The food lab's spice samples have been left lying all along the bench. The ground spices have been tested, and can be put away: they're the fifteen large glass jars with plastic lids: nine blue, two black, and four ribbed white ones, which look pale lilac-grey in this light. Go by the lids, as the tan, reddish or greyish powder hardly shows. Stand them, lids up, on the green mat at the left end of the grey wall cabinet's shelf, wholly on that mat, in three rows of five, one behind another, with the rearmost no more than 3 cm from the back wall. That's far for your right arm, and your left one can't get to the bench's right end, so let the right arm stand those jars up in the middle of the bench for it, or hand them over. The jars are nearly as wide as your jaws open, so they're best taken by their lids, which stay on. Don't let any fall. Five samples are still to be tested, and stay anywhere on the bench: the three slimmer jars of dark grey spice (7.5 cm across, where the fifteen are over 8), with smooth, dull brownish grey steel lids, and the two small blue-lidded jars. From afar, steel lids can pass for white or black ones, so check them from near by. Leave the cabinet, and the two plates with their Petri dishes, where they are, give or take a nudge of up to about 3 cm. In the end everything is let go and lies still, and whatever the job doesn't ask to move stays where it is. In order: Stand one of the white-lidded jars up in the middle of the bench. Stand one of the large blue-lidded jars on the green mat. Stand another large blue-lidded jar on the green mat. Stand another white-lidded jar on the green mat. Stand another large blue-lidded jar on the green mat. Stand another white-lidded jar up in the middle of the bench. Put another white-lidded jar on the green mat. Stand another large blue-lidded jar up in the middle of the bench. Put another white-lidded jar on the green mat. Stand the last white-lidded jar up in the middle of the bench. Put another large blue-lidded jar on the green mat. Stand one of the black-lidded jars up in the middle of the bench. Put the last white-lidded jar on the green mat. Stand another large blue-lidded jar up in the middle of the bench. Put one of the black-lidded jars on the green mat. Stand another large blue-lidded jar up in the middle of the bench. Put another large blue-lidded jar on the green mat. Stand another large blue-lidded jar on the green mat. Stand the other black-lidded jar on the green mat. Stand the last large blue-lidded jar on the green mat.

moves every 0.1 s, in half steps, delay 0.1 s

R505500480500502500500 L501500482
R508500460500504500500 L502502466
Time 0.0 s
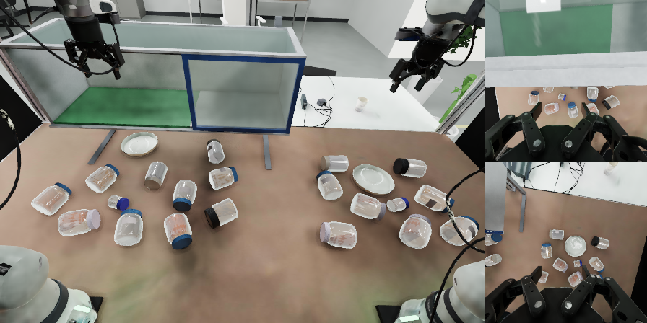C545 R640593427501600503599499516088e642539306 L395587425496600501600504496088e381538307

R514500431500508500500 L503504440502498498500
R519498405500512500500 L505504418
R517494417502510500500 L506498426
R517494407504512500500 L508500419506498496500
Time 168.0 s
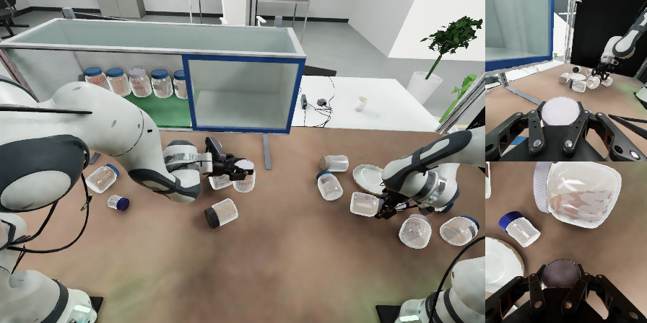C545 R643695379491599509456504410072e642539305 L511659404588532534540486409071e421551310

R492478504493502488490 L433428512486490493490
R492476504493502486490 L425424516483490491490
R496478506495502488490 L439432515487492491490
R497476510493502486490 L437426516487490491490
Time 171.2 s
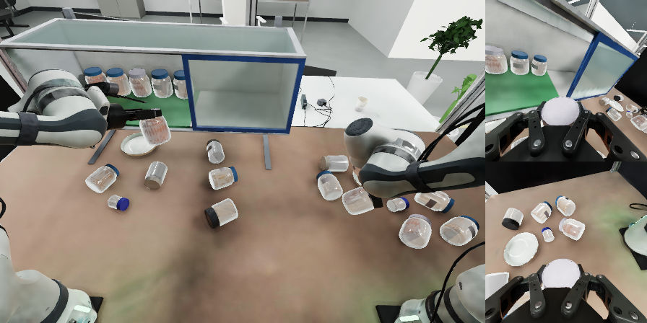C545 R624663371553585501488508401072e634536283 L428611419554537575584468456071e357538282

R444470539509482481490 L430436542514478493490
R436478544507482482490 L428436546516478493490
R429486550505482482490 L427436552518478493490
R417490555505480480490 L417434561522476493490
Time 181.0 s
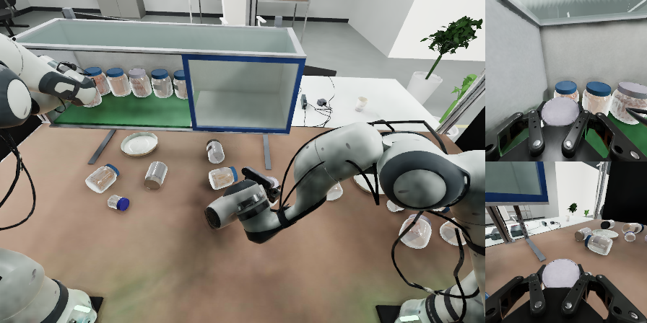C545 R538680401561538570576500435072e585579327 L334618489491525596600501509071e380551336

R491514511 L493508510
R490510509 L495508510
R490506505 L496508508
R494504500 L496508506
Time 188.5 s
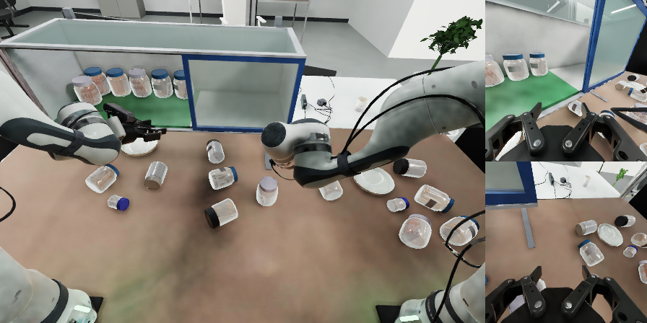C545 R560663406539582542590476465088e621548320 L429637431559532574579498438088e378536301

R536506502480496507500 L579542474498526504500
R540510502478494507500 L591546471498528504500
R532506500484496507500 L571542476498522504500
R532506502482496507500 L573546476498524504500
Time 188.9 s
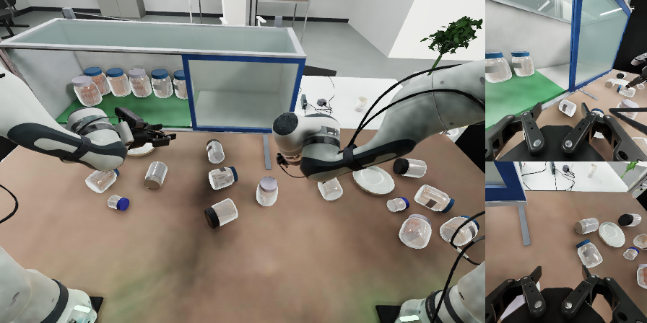C545 R565665408535587536592475470088e624547320 L439640427566532568573497431088e380537303

R534508502480496507500 L577546476500526504500
R538510504478494509500 L589548473500528504500
R530508504484496507500 L571544480500522504500
R532510504484496509500 L575546480500524506500
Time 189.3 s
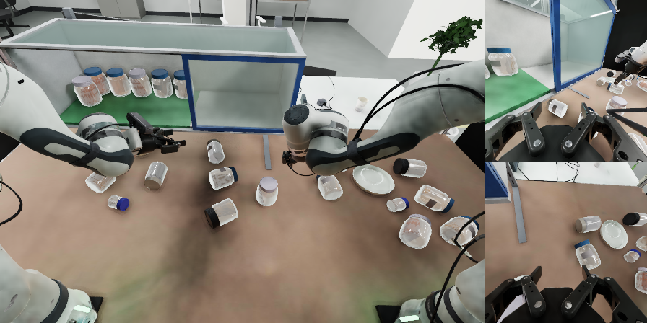C545 R570666410531590529594475476088e627546320 L449644423572531562566497425088e384538306

R530512504482496509500 L579546480500526506500
R534512506478494509500 L591548477500528504500
R526508505482496507500 L573544484500524504500
R527512509482496509500 L577550482500524504500
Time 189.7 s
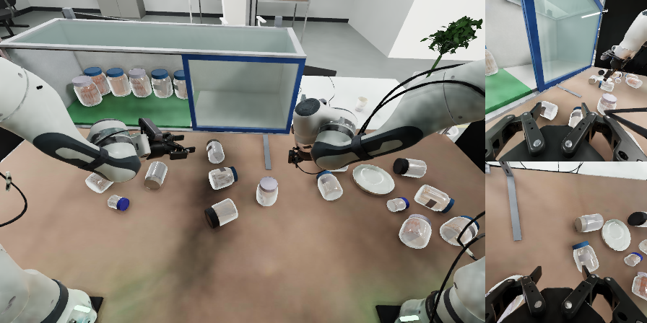C545 R577668412528594521595476482088e630546322 L460648419578530554558496419088e388539310

R525514511481496511500 L581552482500526506500
R527520515479494511500 L591556475502528504500
R519518513482496509500e507510518 L575548482502524506500
R515522517483496511500e507514526 L577552480502524504500
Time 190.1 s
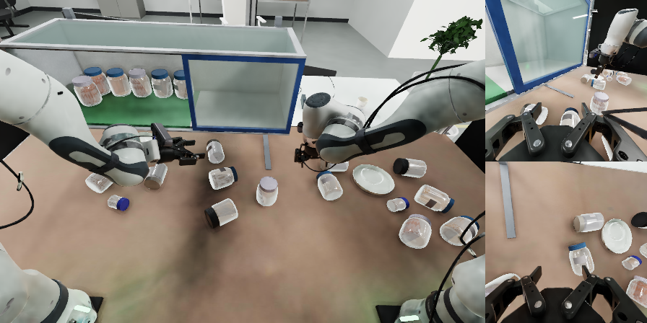C545 R582669413525596515597477487088e632546322 L470651415583530548551497414088e392541313

R513524519481496511500 L581554478500526504500
R517528525477494511500 L591556473500528504500
R511526525481496511500 L575552478500524504500
R516528527479496511500 L577554476502524504500
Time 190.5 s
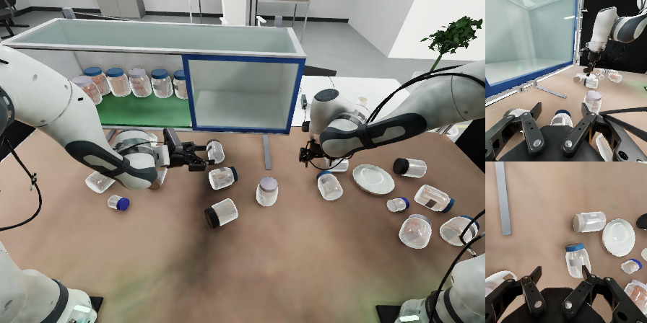C545 R586671415521597509598480493088e634547324 L480656412587529541543497410088e397543318

R516530527476496509500 L581556474502526502500
R520530527472494510500 L588560469502528502500
R511526523478498509500 L573554476500524504500
R511528525476496509500 L575556474500524504500
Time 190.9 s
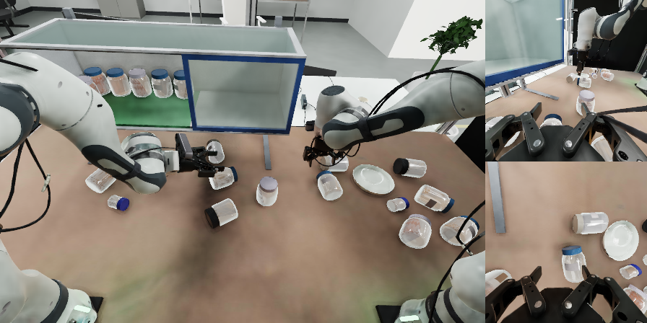C545 R591673418518598501598482499088e636550328 L490660408590528533535498406088e402547322

R513530525476496509500 L581556472502526502500
R517530525472494510500 L590560465502530502500
R509526524478496509500 L573556472502524502500
R509526524478498509500 L573558472502524502500
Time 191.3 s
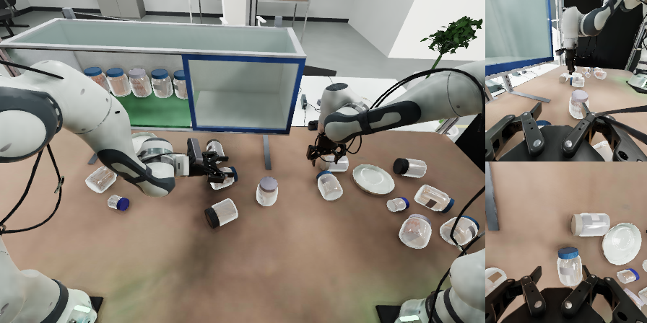C545 R596675421516599493599485505088e639553333 L500664404593527525526499404088e407551325

R505526520478498509500 L569556472502524502500
R505524516478498507500 L567552472500524502500
R503522516480498507500 L561550475500522502500e553544521
R499520514484500507500 L551546479500518502500e549538515
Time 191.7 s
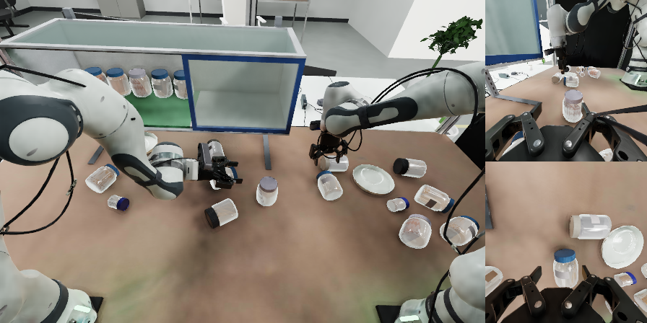C545 R599677424514598486599487509088e641557338 L510669401595525518518500402088e413555328

R497520512486500507500 L543544480500518502500
R496518508486500507500 L535540482498516504500
R496518506488502507500 L529536484498514504500
R496516506488502507500 L525534487498514504500
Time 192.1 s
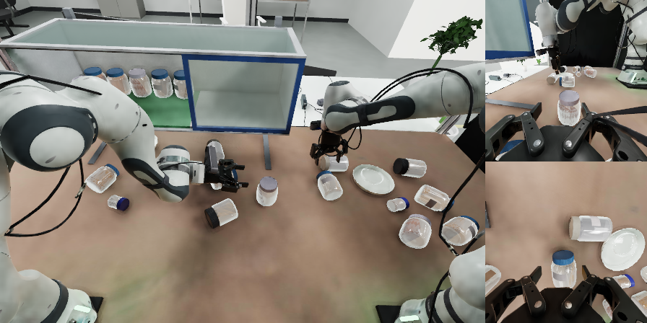C545 R600678425513598484599488511088e641559340 L514671399596525514515501401088e416558329

R496516506488502505500 L523534485498514502500
R496516506488502505500 L523534485496514502500e536528504
R496516506488502505500 L523536483496514502500e538528502
R494518506488502505500 L521536485496512504500
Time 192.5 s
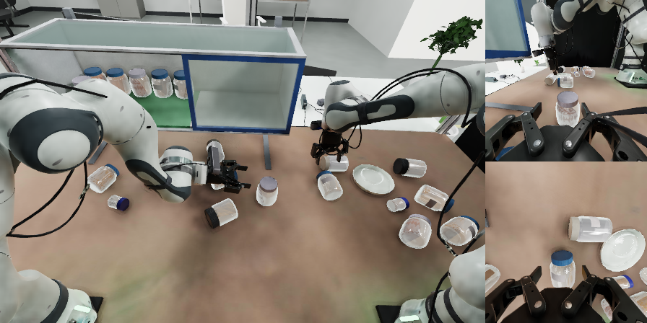C545 R601678426513598482599489512088e642560341 L516672399596524512512502401088e418559329

R494516504490504505500 L517534485496510504500
R492516502490504505500 L513530489494508504500
R492514500492504504500 L508526494494506504500
R492514500492504504500 L506526494494506504500
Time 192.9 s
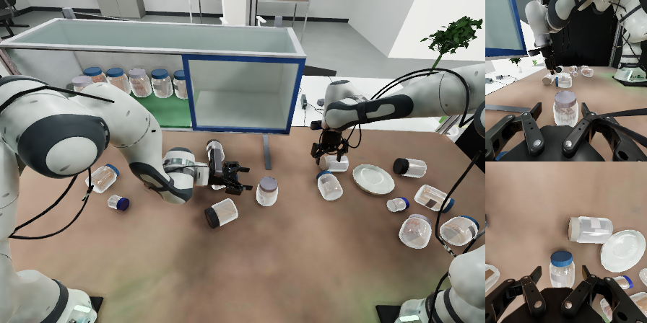C545 R601679426513597481599489513088e642561342 L517673398596524511511502401088e420560329

R492514500492504504500 L506526494494506504500
R492512502494504504500 L506524492496506504500
R494510504 L506518494496506502500
R496506502 L504510496
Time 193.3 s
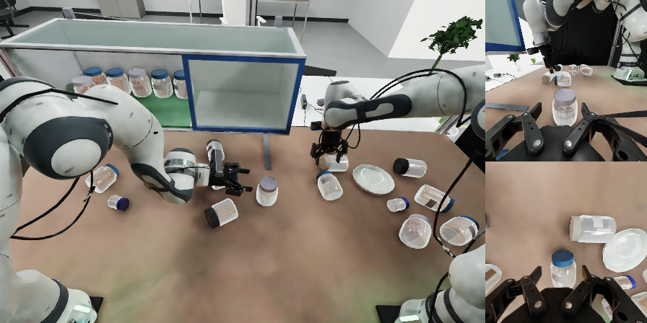C545 R600680426510597478599492511088e642562343 L518676397596526508509500400088e421562329

hold
hold
R500496498 L498494500
R500496498 L498494500
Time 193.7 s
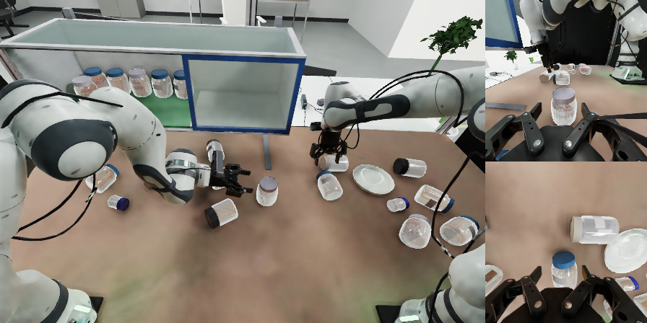C545 R600681426510597478599493511088e642563344 L518676397596526507508499400088e422563330

R500496498 L498496498
R502496498 L498496498
R504496498 L498496498
R504496498 L498496498
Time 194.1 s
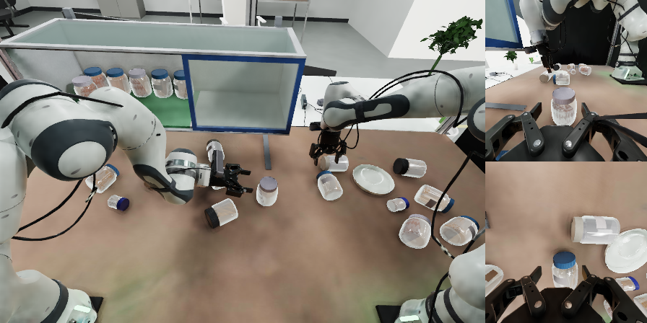C545 R600681426510597478599492511088e642563344 L518676397596526507508499400088e422562330

R504496498 L498496498
R504496498 L498496498
R502496498 L498496498
R502496498 L498496498
R502496498 L498496498
R502498498 L498496498
R502500496 L498496498
R502500496 L498496498
R502502496 L498498498
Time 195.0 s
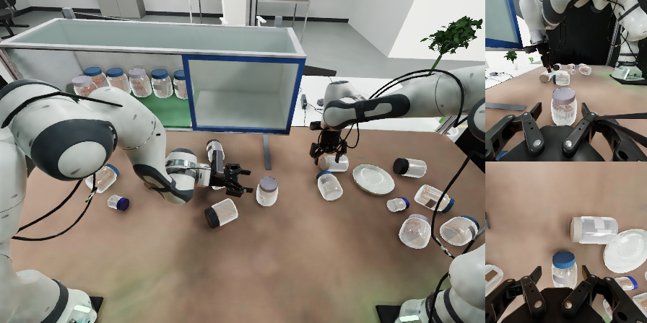C545 R600680426510597478599492511088e642563344 L519676397596526507508500400088e422562330

R502502496 L496498498
L496500498
L496500498
hold
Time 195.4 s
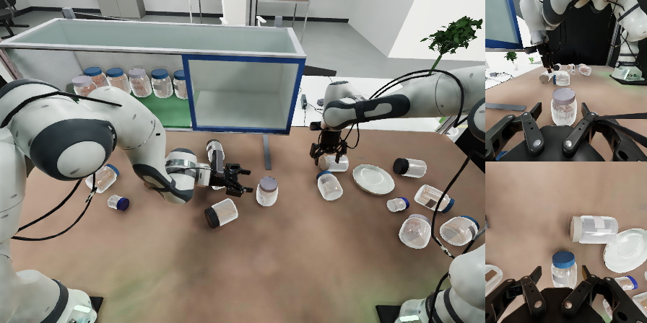C545 R600680426510597478599492511088e642563344 L518676397596526507508499400088e422562330

hold
hold
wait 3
R502526496 L524506503
R504550492 L550512503
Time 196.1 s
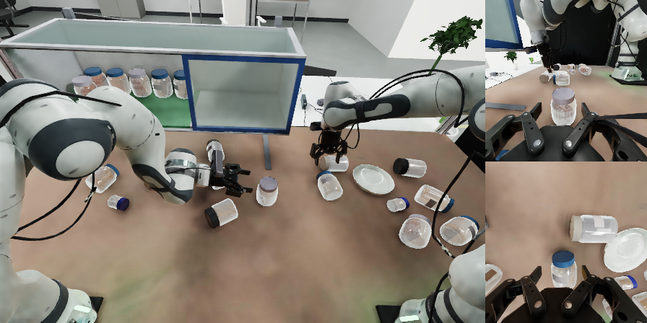C545 R600680426511597478599492511088e642563343 L518676397596526507508499400088e422562330

R505570488 L574518506
R503578488500498500500 L585526513
R502574492 L583536519
R498566498 L575542522500494504500e560556499
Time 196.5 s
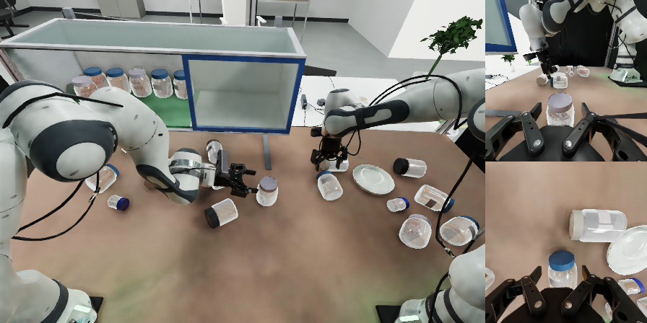C545 R602689422510597477599492511088e643563344 L526674395597525505505499400088e424564329

R498560504 L567544522500494502500e560554495
R498552508 L559542521500494504500
R499546510 L553538521502494504500
R499536514504498496500 L541532524502494502500
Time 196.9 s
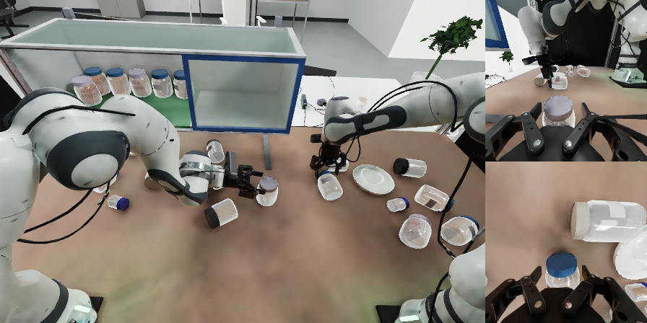C545 R602694420508597476599494510088e643565345 L532677395597525505505499400088e428567329

R499534514504496496500 L535530524500494502500
R499534514504496494500 L533530522500494502500
R501538512504496494500 L537530522500494502500e541538488
R499538512504498496500 L537530520500494504500e543536486
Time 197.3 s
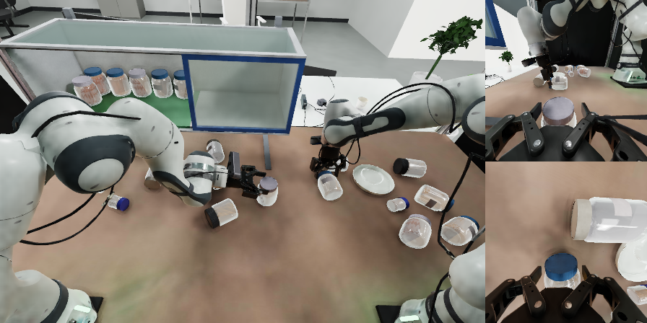C545 R602696420509597476599494511088e643566346 L534677396597525505505499400088e430569329

R499538514504498496500 L537530516502494504500
R499532514504498496500 L535528514502494502500
R499528516504498496500 L529526514502494502500
R499526516506498494500 L525526517500494502500
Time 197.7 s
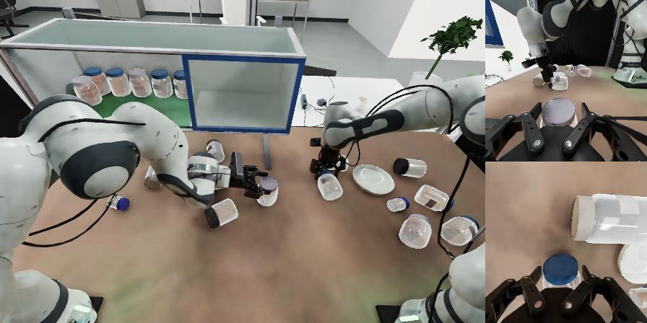C545 R602698419508597476599494511088e643566346 L537678396597525505505499400088e432570328

R499524516506498494500 L521526519500494502500
R499522516506498494500 L521524517502494502500
R497522514504498496500 L521524517502494502500
R495520512 L519524513
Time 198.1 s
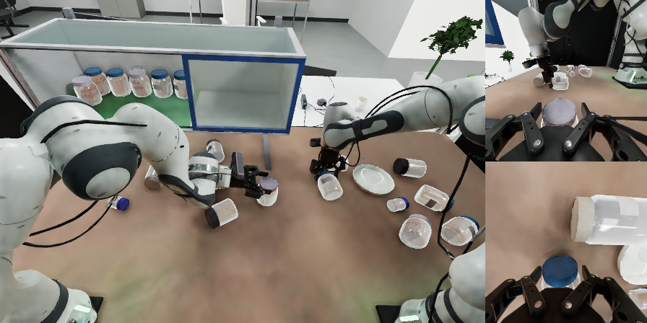C545 R603700420510597477599492512088e643567347 L538679398597525507507499400088e433572328

R495514510 L514520507
R497506512 L508512504
R497500510 L502502504
R496496508 L496494504
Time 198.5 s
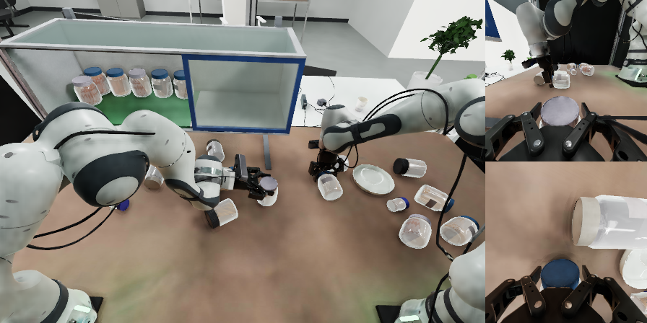C545 R602702421511597478599492512088e643569348 L540682398596526507508500400088e435574327

R498494502 L494492502
R500496498 L494492500
R502498494 L496494496
R504498494 L496494496
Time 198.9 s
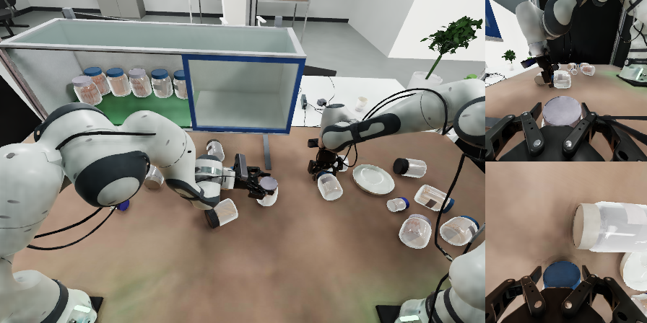C545 R601701422510597478599492512088e643569349 L540682399596526508508501400088e435575328

R504498496 L498494496
R504498498 L498494496
L496494496
L496494496
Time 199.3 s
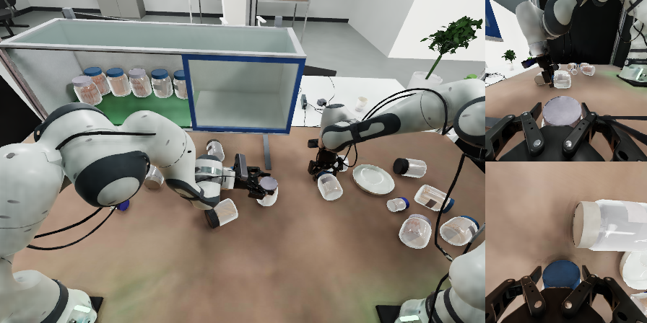C545 R602701421511597478599492512088e643569349 L540682399596526508508500400088e435574328

L496494494
L496496494
L496498494
L496500496
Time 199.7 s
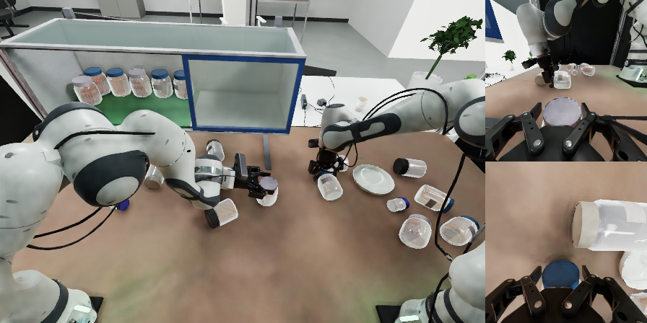C545 R602701422511597478599492512088e643569348 L539681399596526508508500400088e435574327

L498500496
hold
hold
hold
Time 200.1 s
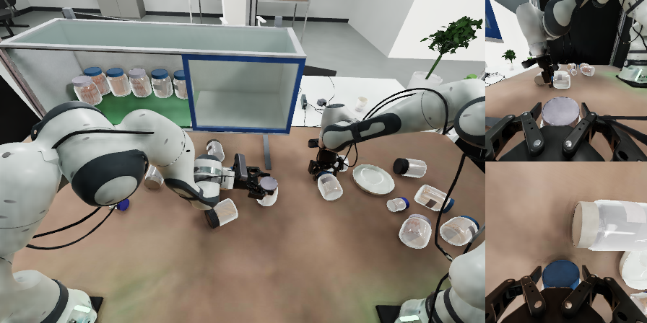C545 R602701422510597478599492512088e643569348 L539681398596526508508500400088e435574327

hold
hold
R500500498500500500474 L500500502500500500475
R500500498500500500474 L500500502500500500475
R500500498500500500477 L500500502500500500475
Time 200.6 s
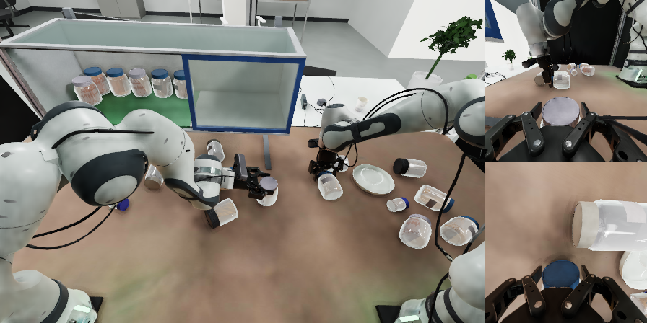C545 R602701422510597478599492512071e643569348 L539681398596526508508499400073e435573327

R500500498500500500492 L500500500500500500489
R500500498500500500492 L502500500500500500489
R500500498500500500492 L502500500500500500489
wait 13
R500496498504500500490 L500490502
R500494496506500500490 L498480502
R500486494512498501490 L492456502
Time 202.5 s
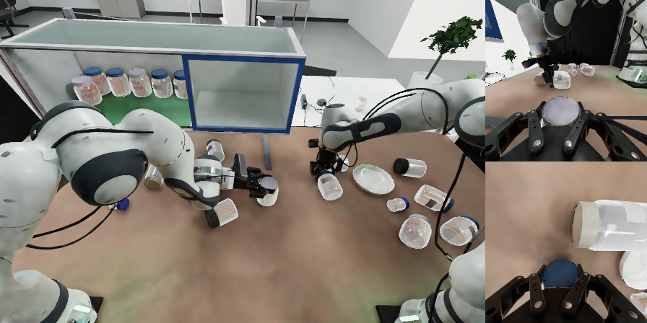C545 R602701421510597478599492512071e643568348 L539681398596526508509500400073e434572327

R502478494518498501490 L484434503502498498490
R504472492524498501490 L466412504500496496490
R503466490528500500490 L448400501500494494490
R505464490526500501490 L440408499500494492490
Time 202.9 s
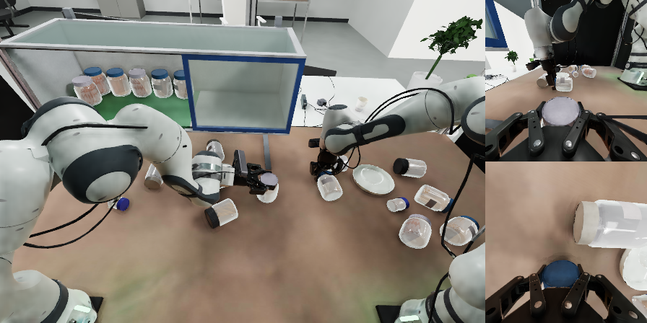C545 R601699421509599487599492512071e643564345 L538674400596525511511501401073e431568326

R505462488526500503490 L428412500500492492490
R507460488528500502490 L422416498499490490490e448430463
R509456489530500500490 L418414499499488488490e444432461
R512460491524500501490 L436426496501492488490
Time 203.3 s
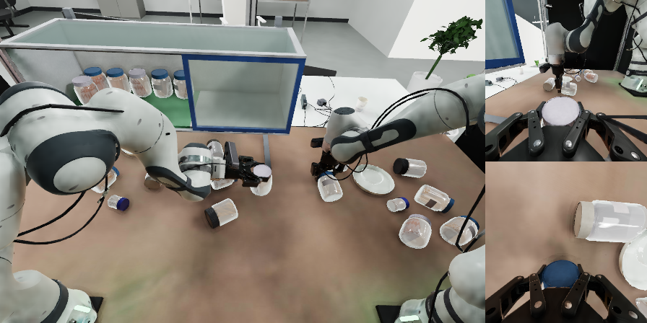C545 R600697419507600499599493512071e643558339 L528664401596524515516499401073e425560323

R512458491524500501490 L438422493501490486490
R512454495526498501490 L438418495503488486490
R512452497530500500490 L430410498503486484490
R514454499526500499490 L442420497505488486490
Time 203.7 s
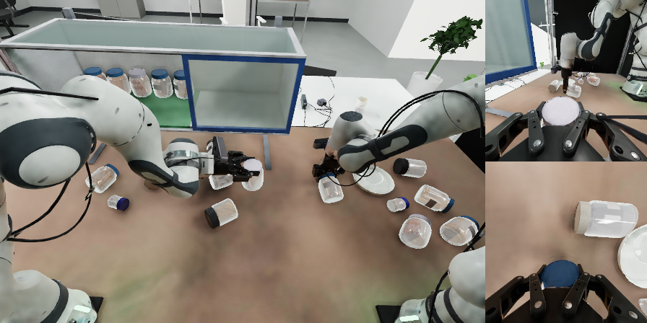C545 R600694417505599509599494513070e643553333 L519657402596521520521498402073e418553320

R514452497526500499490 L438416497505488484490
R512450499528500498490 L434414498505488482490
R510446499532500500490 L428408500505486482490
R508452502526500499490 L440420499505488484490
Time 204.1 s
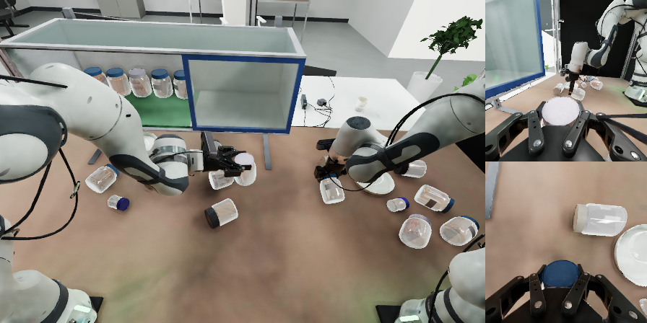C545 R601691415504598520599493513070e642550328 L511649402595518526527498404073e411548316

R502448502526502499490 L436414502505486482490
R496444504528502498490 L432410504507486482490
R490440507532502500490 L424406506507484482490
R494446506526500501490 L436418506507486482490
